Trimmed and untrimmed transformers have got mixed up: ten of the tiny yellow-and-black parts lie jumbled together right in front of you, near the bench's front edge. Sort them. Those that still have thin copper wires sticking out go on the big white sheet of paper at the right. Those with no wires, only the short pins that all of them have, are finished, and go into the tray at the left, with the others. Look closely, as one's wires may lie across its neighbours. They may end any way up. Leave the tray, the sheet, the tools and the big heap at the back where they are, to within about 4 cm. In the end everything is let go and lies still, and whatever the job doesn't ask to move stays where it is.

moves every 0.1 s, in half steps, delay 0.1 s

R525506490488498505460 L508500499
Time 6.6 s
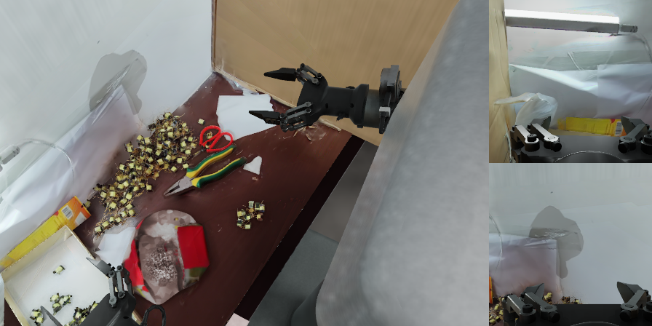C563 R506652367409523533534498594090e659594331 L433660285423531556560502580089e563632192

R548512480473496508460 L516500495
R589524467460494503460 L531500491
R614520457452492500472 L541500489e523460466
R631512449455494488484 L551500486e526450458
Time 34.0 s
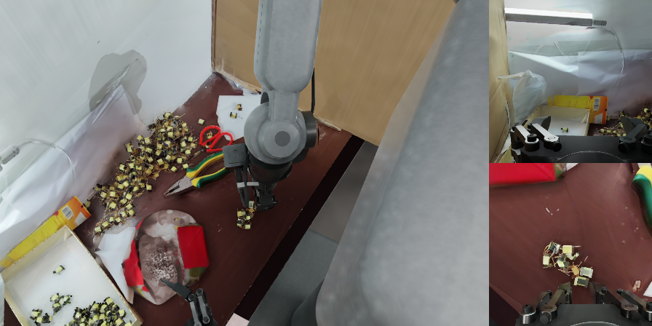C563 R510710333494600500484499599020e521571400 L462660276423531556560502580089e579603176

R500502502502500500494
R500502504502500500494
R500502502500500500494
R500492502
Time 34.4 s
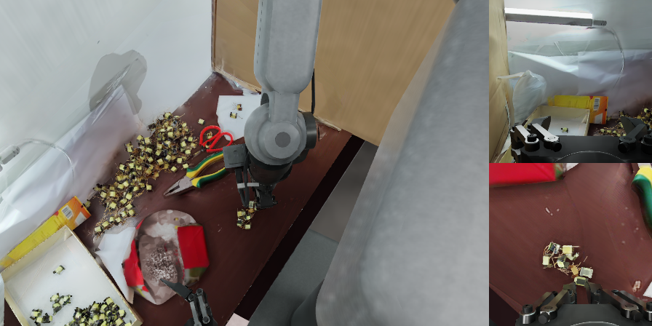C563 R509711333494600500483499599015e521571399 L462660276423531556560502580089e579603176

R500480502
R496460500
R488444497
R465442485
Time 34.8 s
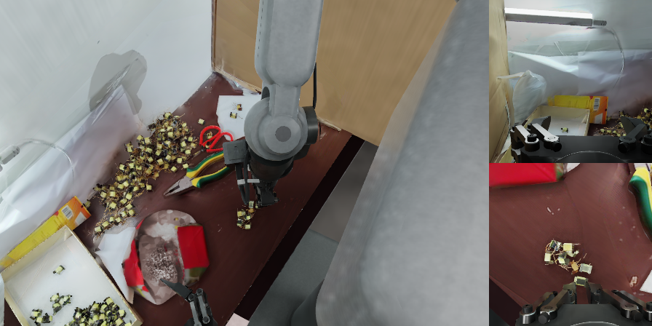C563 R510706333495600500484499599015e521568400 L462660276423531556560502580089e579603176

R448448476
R433462466
R427474464
R452486478
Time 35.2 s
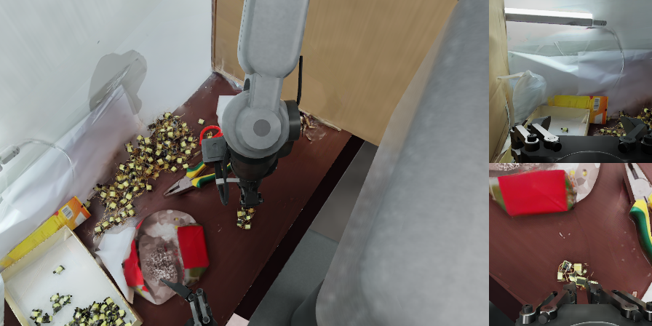C563 R501697328495600500484499599015e519563398 L462660276423531556560502580089e579603176

R479494492e485490485
Re493492493
R496500504
R496500502
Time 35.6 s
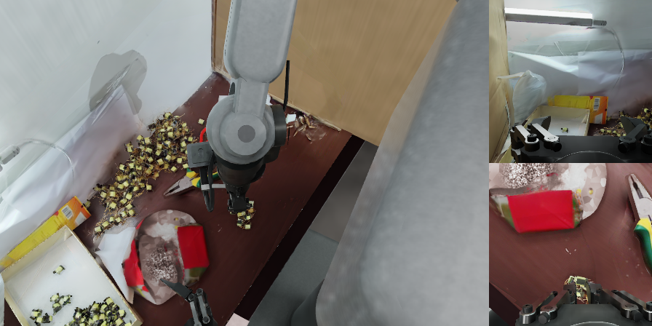C563 R497696326494600500484499599015e515561395 L462660276423531556560502580089e579603176

hold
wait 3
R475494488502490504490
R452488476503482510490
R419476457502472520490
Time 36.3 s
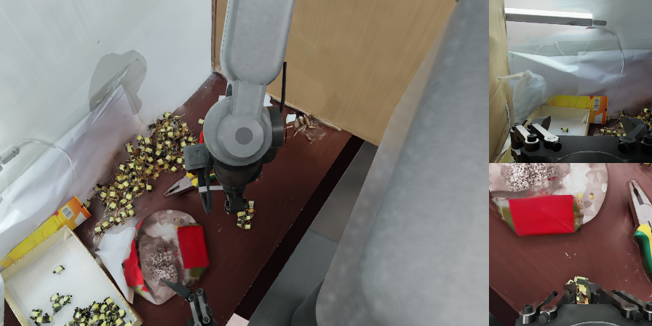C563 R494696325492600501480498598015e514561393 L462660276423531556560502580089e579603176

R402470446504466524490
R389468437500464526490
R385468430496462528490e480508476
R383470436492466529490e493518493
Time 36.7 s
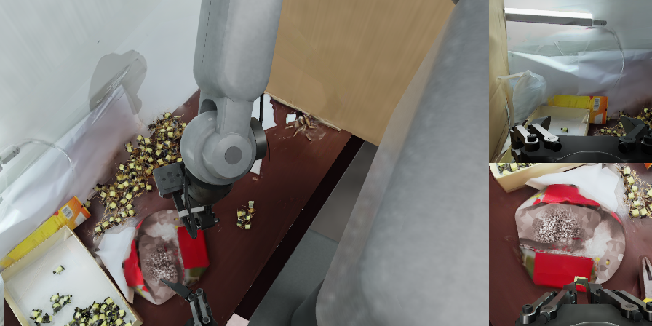C563 R473690315475597498458491590015e508558386 L462660276423531556560502580089e579603176

R387476432486470529490
R387486436480474528490
R387492438476476528490
R388512445472480528490e507566511
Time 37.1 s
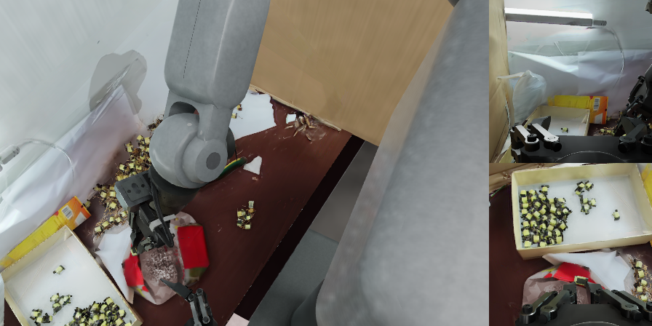C563 R449685300456587479441490580015e507563385 L462660276423531556560502580089e579603176

R390528447466482525490e505590506
R411556457464488521490
R426572468468492519490
R460584475479494510490
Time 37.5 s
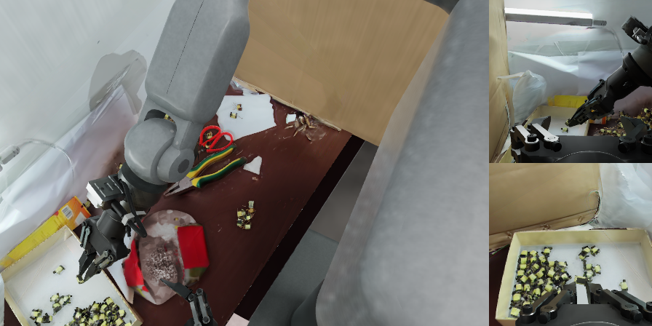C563 R428689289445569453432496573015e507577385 L462660276423531556560502580089e579603176

R477582482488498503490e508594475
R487560485494500501490e510572481
R493546487
R499524490498500500515
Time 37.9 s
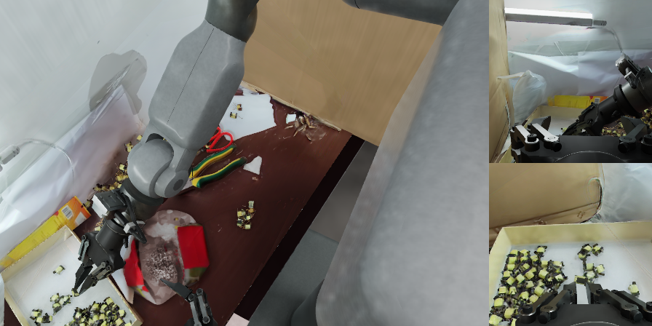C563 R422701287443563447431499572015e508592381 L462660276423531556560502580089e579603176

R503510492500498498515
R502502498500498498513
hold
hold
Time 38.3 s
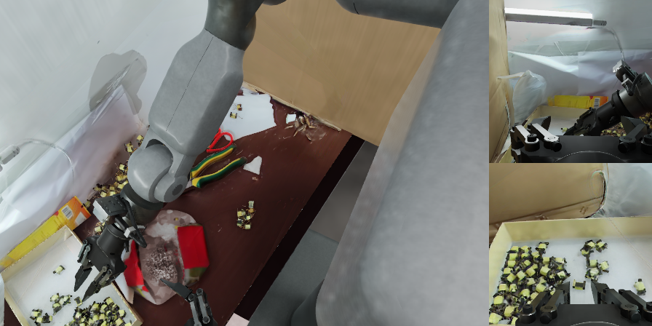C563 R422704285444563446431500572028e508595379 L462660276423531556560502580089e579603176

hold
hold
R508476505
R515454511
R538428531506492495500e525442556
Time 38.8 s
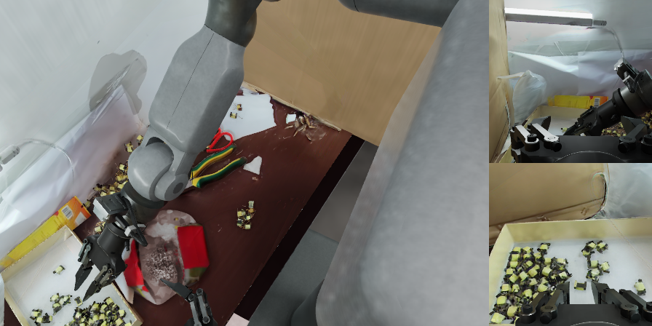C563 R424702286444563446430500572029e508592381 L462660276423531556560502580089e579603176

R560418547513482489500e529412567
R579422563519474486500
R598440574523470484500
R610466579525468484500
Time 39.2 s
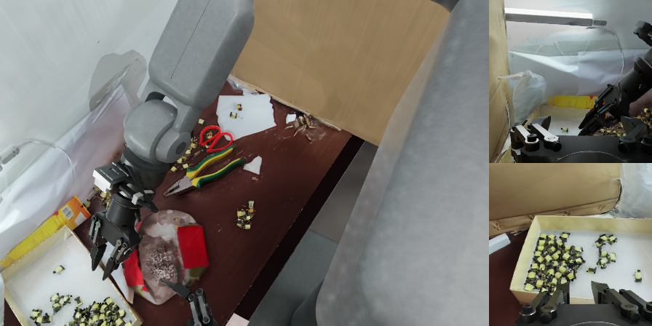C563 R435690293456572446422500563029e512578391 L462660276423531556560502580089e579603176

R614484582527470486500
R618502580529470488500
R622510576527468488500
R622518576527468488500
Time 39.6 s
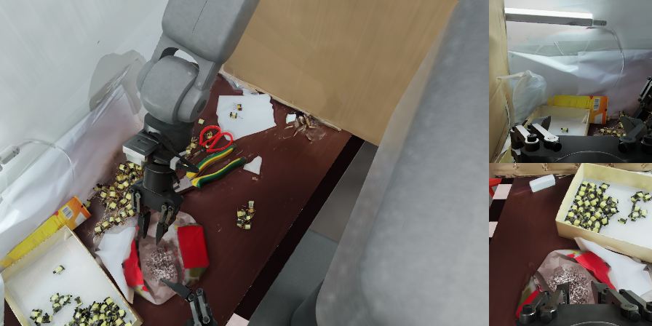C563 R459686308476585453410499544029e518560397 L462660276423531556560502580089e579603176

R618522578529468490500
R620528574529468492500
R622532572527468494500
R615536566524470496500
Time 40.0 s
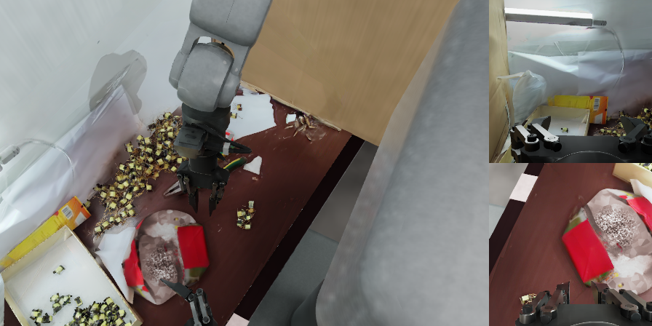C563 R485692325493595469402498518029e521550397 L462660276423531556560502580089e579603176

R607540561524470496500e482478476
R583538543518476497500e472488472
R562534531514482497500
R533518515508492499500
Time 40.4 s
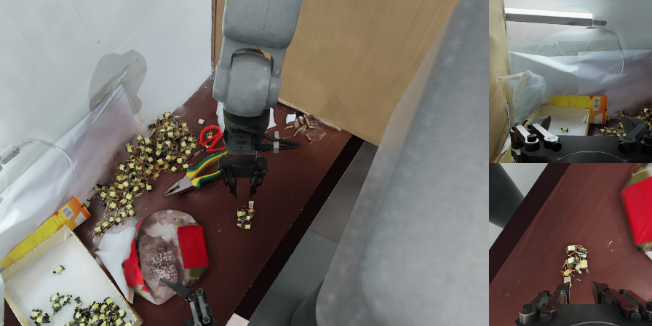C563 R502699336498598483400498500029e518546394 L462660276423531556560502580089e579603176

R518508503
R506502499
R506502500
R506502500
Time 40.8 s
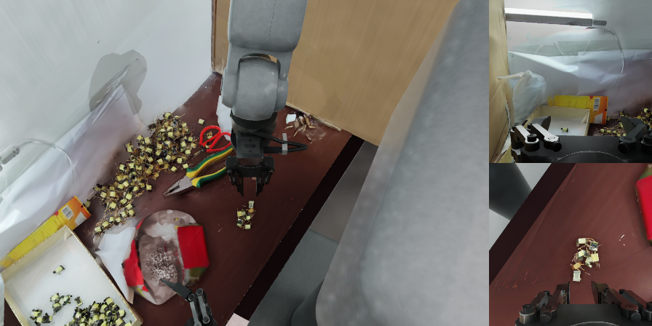C563 R505700337499599485400498498029e517547393 L462660276423531556560502580089e579603176

R506502500
hold
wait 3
R500508498500500500495
R500518496500500500495
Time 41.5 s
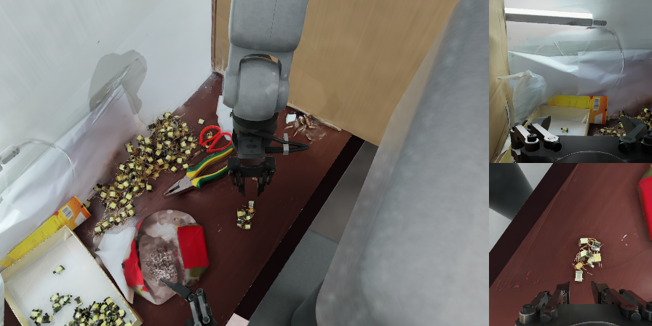C563 R506701337499599485400498498028e517547393 L462660276423531556560502580089e579603176

R500530496
R500538494
R500536494
R500532494
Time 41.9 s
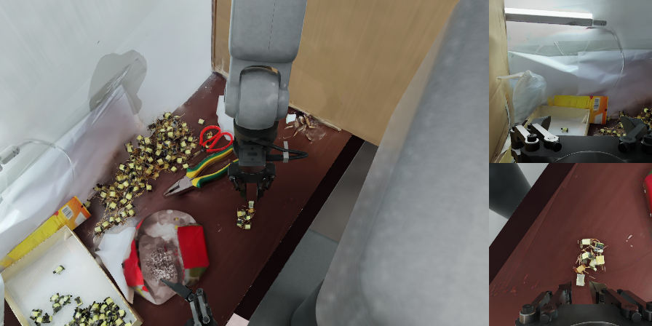C563 R506707336499599485400498498024e515552393 L462660276423531556560502580089e579603176

R496522496
R496514498
R496506498500498500482
R496502498500500500482
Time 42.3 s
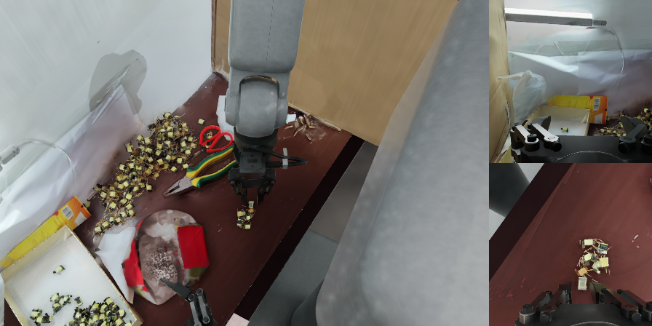C563 R506711336499599485400499497021e513556392 L462660276423531556560502580089e579603176

R498500498500500500488
hold
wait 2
R496488500
R498480500
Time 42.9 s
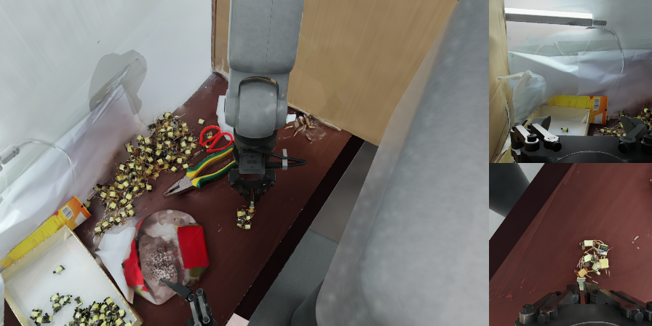C563 R506711335499599485400499497008e513556392 L462660276423531556560502580089e579603176

R492458497
R490444495
R465442483
R450448474
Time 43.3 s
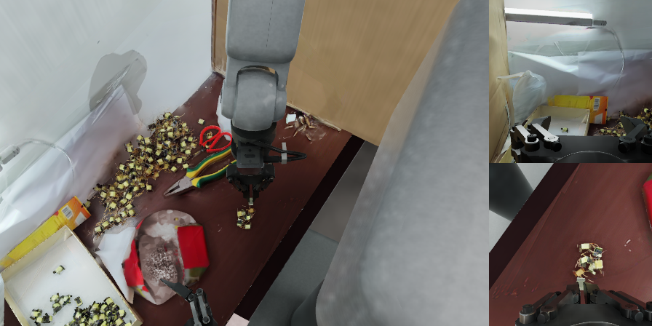C563 R505703334500599485400500497008e514550391 L462660276423531556560502580089e579603176

R435462465
R429474464
R454488478
R481496492
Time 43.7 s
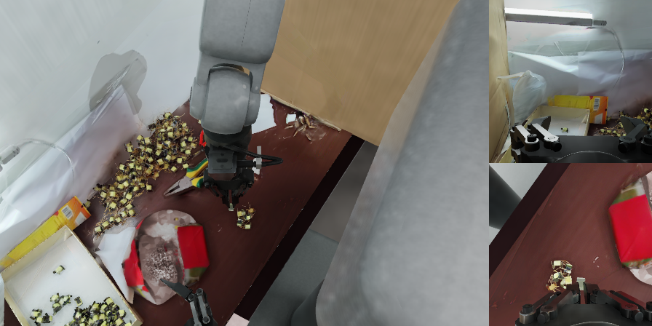C563 R494696328499599485400499497008e512546388 L462660276423531556560502580089e579603176

hold
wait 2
R477492490494506500500
R454484476488514499500
R417476461480522500500
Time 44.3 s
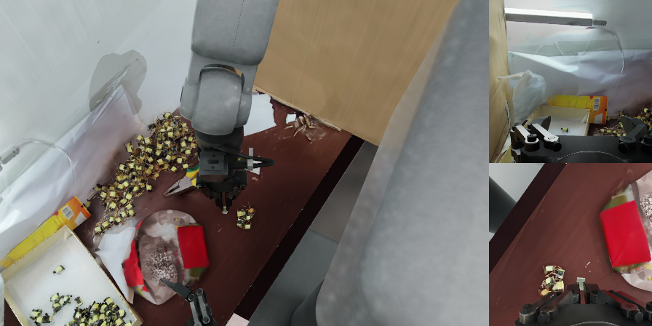C563 R491695326500598483400500500008e511546387 L462660276423531556560502580089e579603176

R402470452476528500500
R384470446474532504500
R381472440471534506500
R381480440471536508500
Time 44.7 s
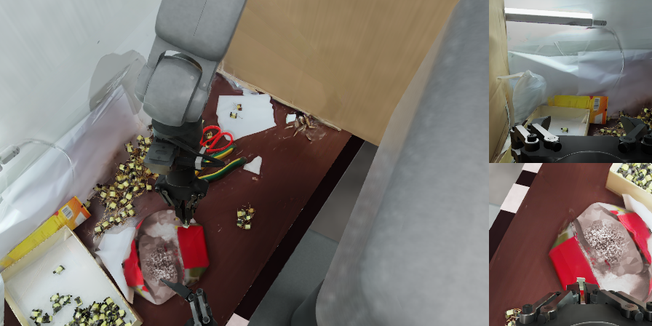C563 R471689316494594467402501520008e512550389 L462660276423531556560502580089e579603176

R381484440471538508500
R382492442473538512500
R380498442473540514500e496584504
R389516439473542516500e494602496
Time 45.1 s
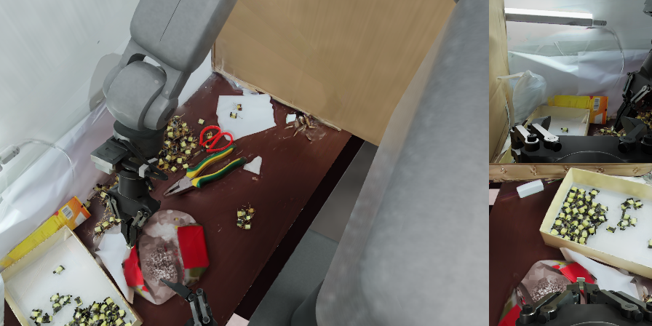C563 R446686304476585453411500546008e511562390 L462660276423531556560502580089e579603176

R391530439474544520500
R416554447478540518500
R434566448481536516500
R459572461487524511500
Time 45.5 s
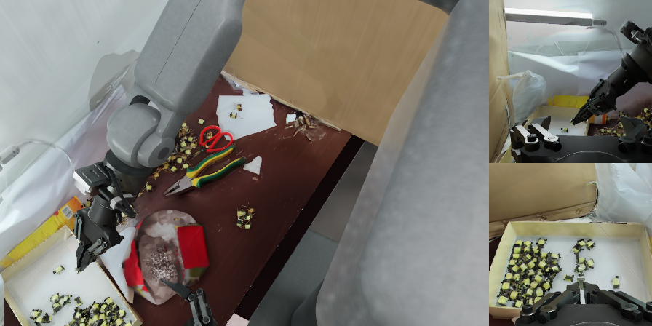C563 R424692294449571452429497570008e509581387 L462660276423531556560502580089e579603176

R475568466494512505500
R482550478498506502500e502562472
R487538485e506550480
R495520492498500500515
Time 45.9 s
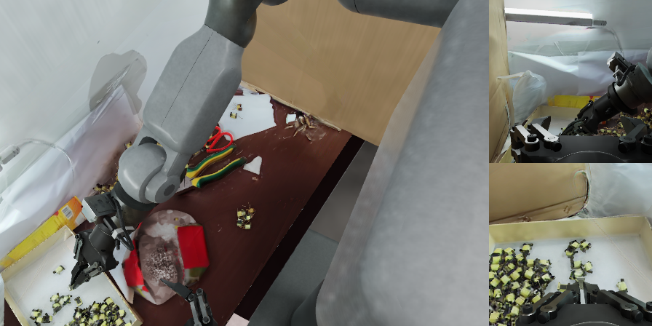C563 R419704289442567454435497576008e509596380 L462660276423531556560502580089e579603176

R498508496498500500515
R498498498500500502512
hold
hold
